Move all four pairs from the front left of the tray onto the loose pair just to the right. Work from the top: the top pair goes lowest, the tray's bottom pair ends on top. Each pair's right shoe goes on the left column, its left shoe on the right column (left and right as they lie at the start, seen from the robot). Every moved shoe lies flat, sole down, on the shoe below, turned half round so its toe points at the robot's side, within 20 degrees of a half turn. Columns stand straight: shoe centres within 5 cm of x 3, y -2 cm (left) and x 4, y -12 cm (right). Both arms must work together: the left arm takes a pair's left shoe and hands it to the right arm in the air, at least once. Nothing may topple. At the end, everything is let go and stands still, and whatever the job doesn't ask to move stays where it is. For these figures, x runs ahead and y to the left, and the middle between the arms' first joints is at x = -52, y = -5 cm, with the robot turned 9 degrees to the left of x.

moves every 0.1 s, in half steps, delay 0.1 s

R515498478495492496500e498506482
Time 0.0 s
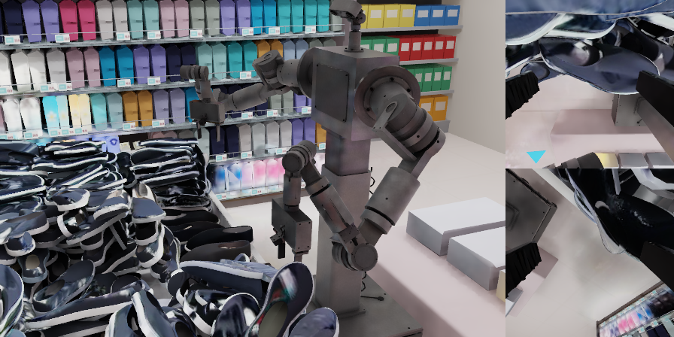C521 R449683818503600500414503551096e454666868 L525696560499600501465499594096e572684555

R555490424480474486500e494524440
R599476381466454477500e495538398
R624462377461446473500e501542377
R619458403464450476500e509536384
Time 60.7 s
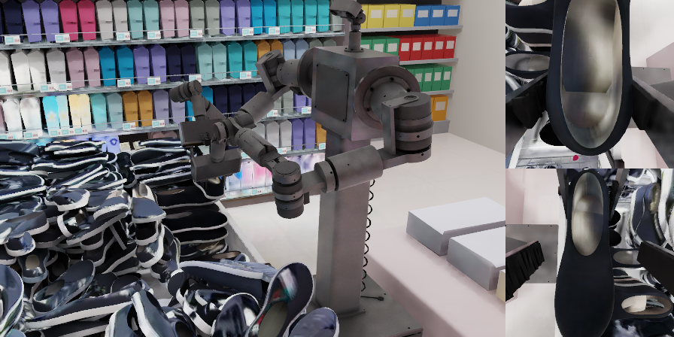C521 R459672692516588455406499465090e477665770 L464686678488584553593491535056e523636576

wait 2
R501510496
R503520492
R505522491503502499500
R505522491
R505524491
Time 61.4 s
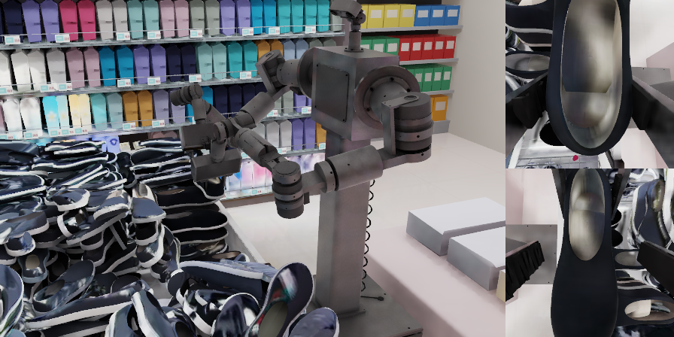C521 R460676690516588455406500466090e478667770 L464686678489584553593491535056e523636576

R505524493
R505522493
R505522491e520512497
R505524491500502500500e521512495
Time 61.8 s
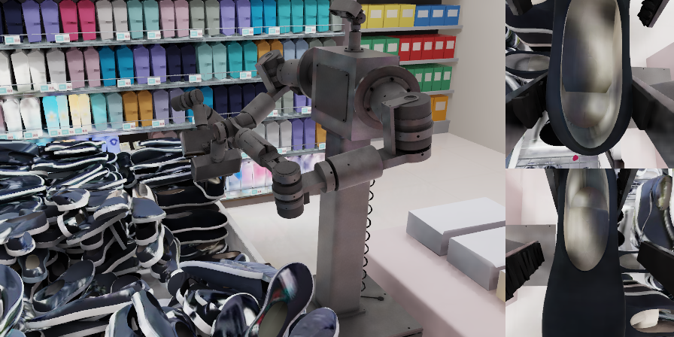C521 R460681689515588455406500467090e481669771 L464686678489584553593491535056e523636576

R507524492
R503514497502500501460
R502506501502500501460
R500502500500500500460
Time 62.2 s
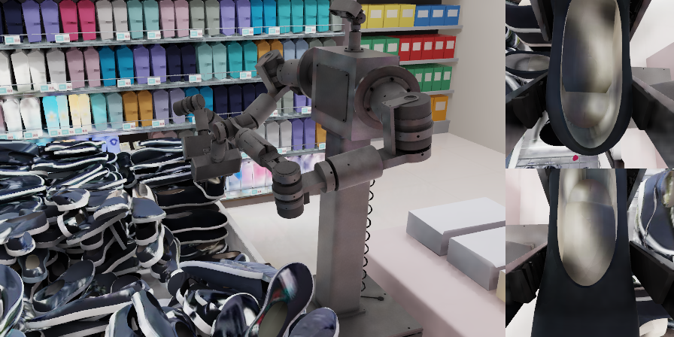C521 R461685687515588456405500467060e483671771 L464686678488584553593491535056e523636576

R500500500500500500460
R500500500500500500460
R501500498500500500460
R500500500500500500460 L501498498500500500540
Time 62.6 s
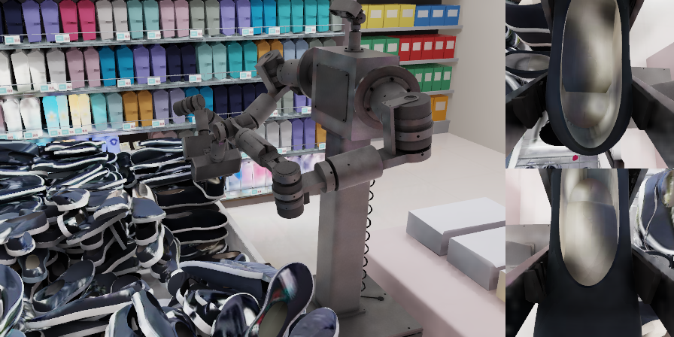C521 R461685687515588456405500467053e483671771 L464686678488584553593490535056e523636576

L501498496500500500540
R498500506 L503500486500500500525
R496500511 L506500477
R494500515 L507500475
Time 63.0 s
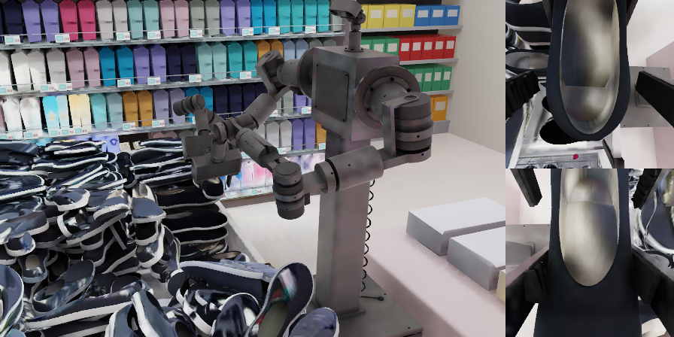C521 R461685688515588456405500468053e483671771 L465685676489584553593491535095e523636574

R494500515 L507500475
R493500512 L510500478
R492500510 L512500479
R490500505500508500490 L513502481500490500500
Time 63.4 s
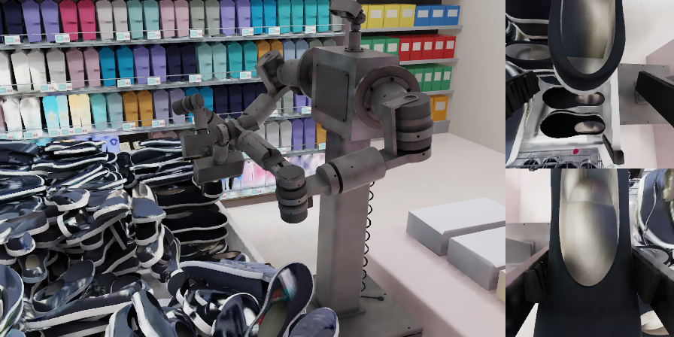C521 R459685691515588456405500468053e483672773 L467685671489584553593491535095e526637569

R487500500500518500490 L516502485498480499500
R484500496500528500490e524510494 L522502487498472499500
R483500494500534500490e529510491 L524500487497466501500
R486500493500534500490 L526500488496466500500
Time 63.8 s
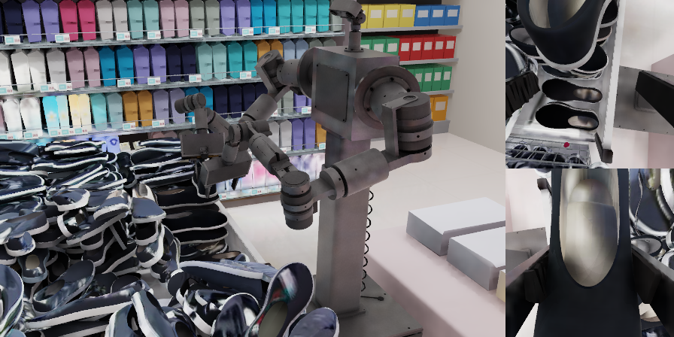C521 R456685691507588454401499484053e485673772 L471685668479584549586491551095e528639564

R485502494500534500490 L523502489496466499500
R486500493500534500490 L523502489496466499500
R486500493500534500490 L525500490496466500500
R485500494500534500490 L524500492498468499500e502526518
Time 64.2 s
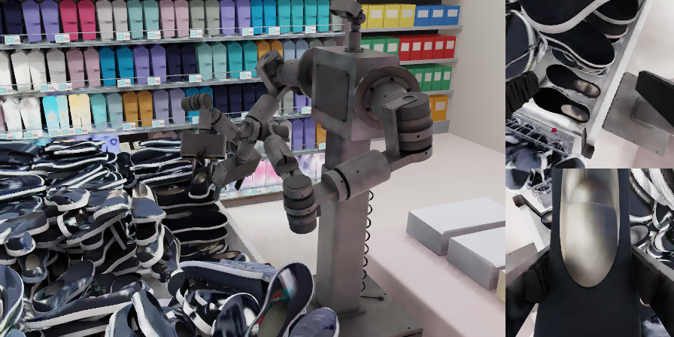C521 R452685689494589454401499512052e490675771 L476685665467586539568493573095e530641564

R485500494500534500490 L524500492498468499500e502530524
R486500493500532500490 L526500493496466499500
R486500493500532500490 L524500492496466499500
R485500494500534500490 L524500494498466499500
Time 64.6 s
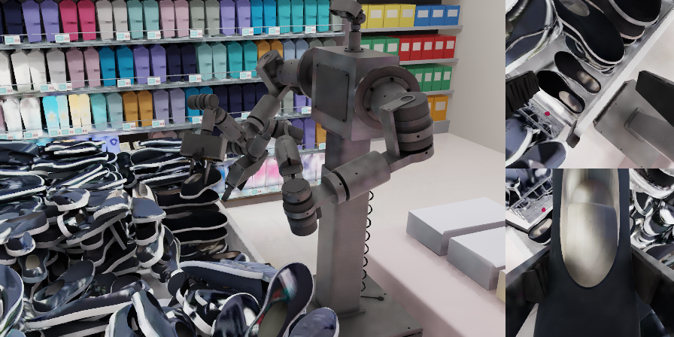C521 R448685688481589457407499538052e493674768 L481685663459587527546495588096e529646569

R485500494500534500490e500496494 L524500494499466497500e497528544
R486500493498534499490e496492494 L524500492497466497500e499532549
R482498496500532500490 L525502494499468497500
R492498497500518500490 L515500499500482500500
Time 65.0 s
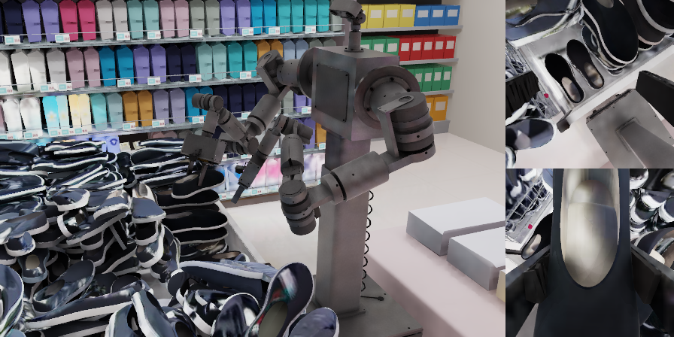C521 R444686687471588464421499561052e495673766 L486686660455588513521497598096e528650578

R493498495500516500490 L513498499498484499500
R489498496500524500490 L515498493498476499500e503522539
R491496495500522500490e490488492 L515498495498478499500e506528541
R491492495500526500490e487482489 L518494496500474496500
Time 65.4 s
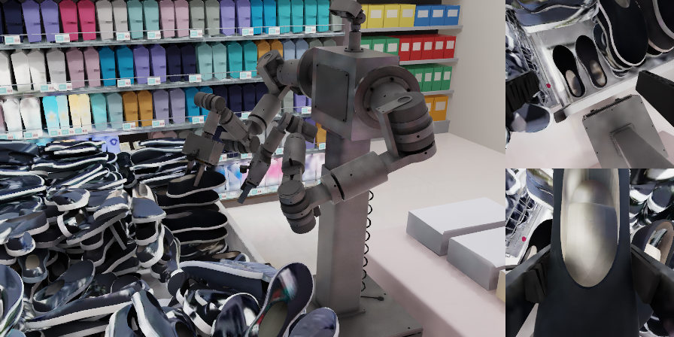C521 R442685686465588469432499573052e496671764 L490685659454589504505498600096e528653585

R484486496500532500490 L521486495499468497500
R487484495500534500490 L521484495499466497500
R488484493500534500490 L519486494499466497500e505518557
R488484493500528500490 L519486494499472497500e509522552
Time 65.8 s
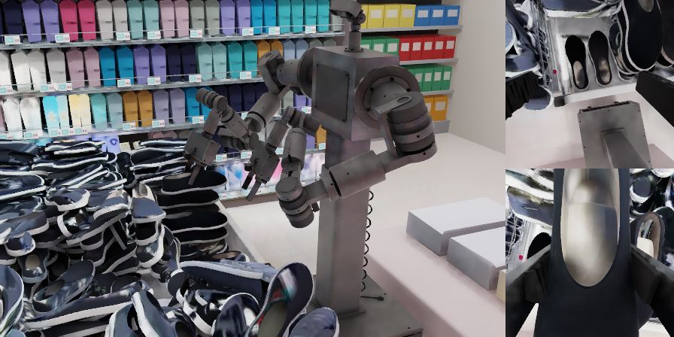C521 R438682686458589480456499590052e495665759 L494682657457590489476500597096e527655596

R487482495500524500490e485470484 L522488498501476496500
R493490495500514500490e485482494 L511492500501486498500
R496496499 L502498501
hold
